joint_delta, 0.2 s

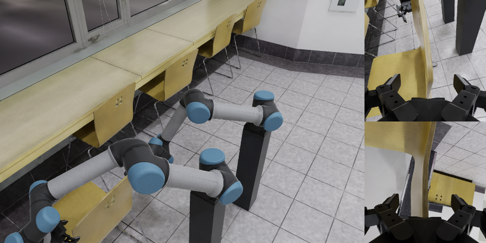R joints -139 -12 74 -205 -38 137, 386 456 -83, -12 92 -37, -95 -21 -21, 85. L joints -124 -34 53 -69 -117 171, 350 861 57, 6 -72 -69, -95 16 -25, 85. Camera -466 1230 1249, 44 -65 -62, -83 -56 0

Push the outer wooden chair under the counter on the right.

R484476544491511484501 L505515466528502505501
